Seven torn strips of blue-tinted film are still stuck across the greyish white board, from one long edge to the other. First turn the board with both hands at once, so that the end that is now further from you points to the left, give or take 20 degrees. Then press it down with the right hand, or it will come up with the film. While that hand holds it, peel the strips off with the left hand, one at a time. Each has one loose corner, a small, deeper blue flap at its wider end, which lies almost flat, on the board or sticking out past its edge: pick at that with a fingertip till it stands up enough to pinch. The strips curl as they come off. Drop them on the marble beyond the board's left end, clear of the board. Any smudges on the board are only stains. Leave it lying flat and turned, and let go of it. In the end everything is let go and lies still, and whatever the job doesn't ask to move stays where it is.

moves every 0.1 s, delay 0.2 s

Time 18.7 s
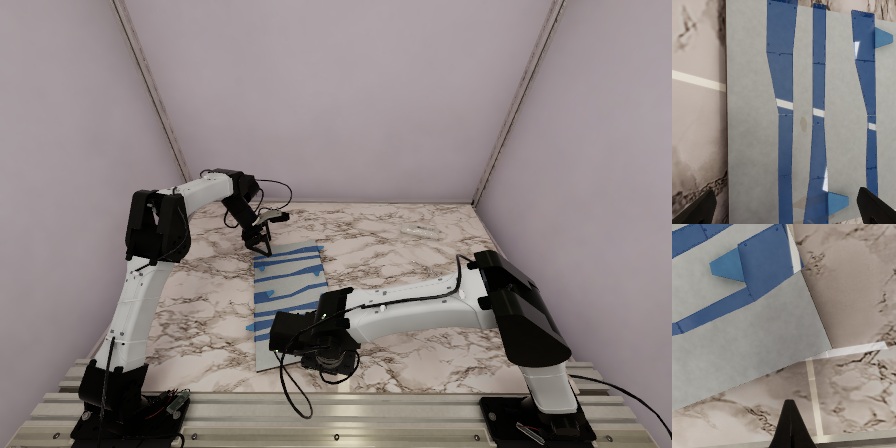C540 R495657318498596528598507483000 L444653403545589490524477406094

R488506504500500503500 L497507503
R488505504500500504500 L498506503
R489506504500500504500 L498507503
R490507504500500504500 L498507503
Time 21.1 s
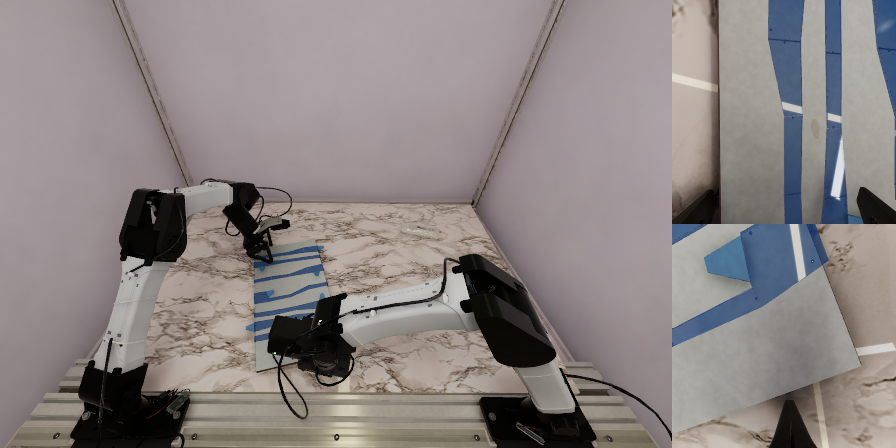C540 R492662320496596528598509483000 L445660402546588494524481405094

R511505525499503505500 L490501475493488507500
R516504528500504505500 L488500472491487508500
R521503530500505504500 L488501469490486508500
R523502532500506504500 L487503466489485509500
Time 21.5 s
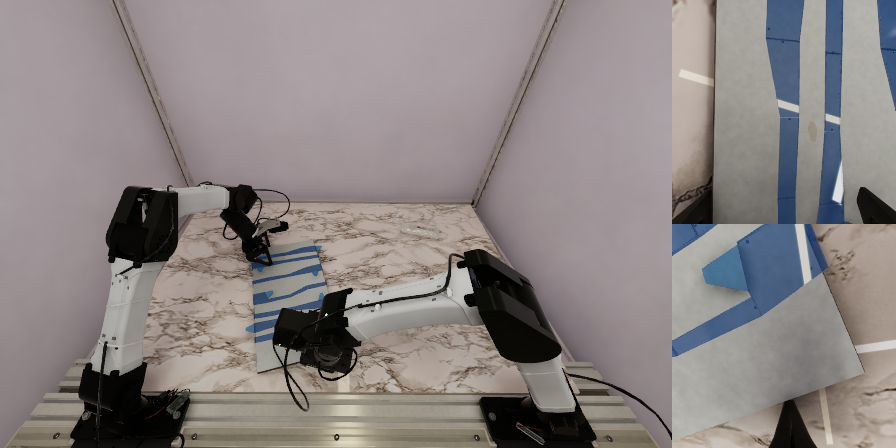C540 R493662321492597525597513482000 L444660400545589500530485406094

R523500532501507505500 L487503464488484509500
R522499534501507506500 L488503462487483508500
R521500534501507506500 L488504459487482508500
R519499535500506507500 L489505457486481508500
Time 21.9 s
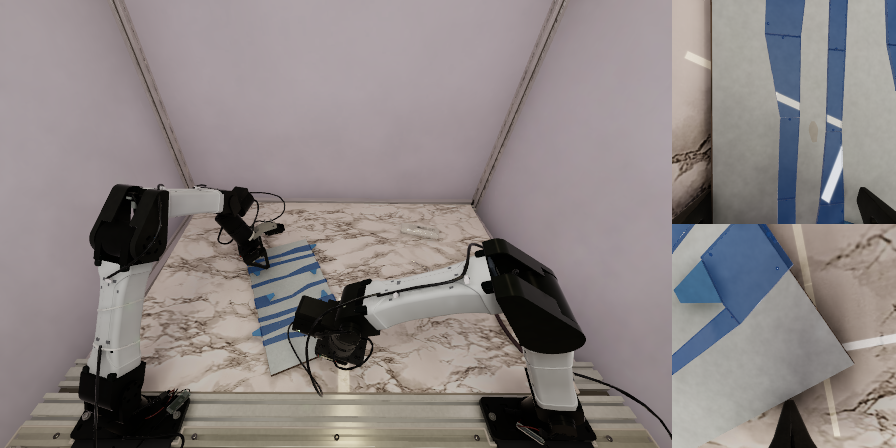C540 R500662325491597522596515476000 L440660397540592504542485411095

R520497539500507509500 L489505455486480509500
R524497544498509511500 L490505454485480508500
R521498543499508510500 L492505451485480508500
R510496535500505511500 L494507450485479507500
